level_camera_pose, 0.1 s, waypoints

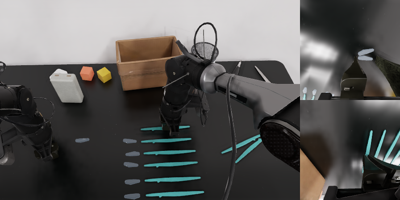R 45 570 342, -12 99 -5, 7 -5 -100, 6. L -280 578 280, 0 100 2, -48 -1 88, 51. Camera 593, -1 79 61, 100 1 0
R511642335488599495507495400006 L430645320500600502452499588051

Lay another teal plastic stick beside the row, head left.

R512644335487599495506495400000 L430646320500600500453500588049
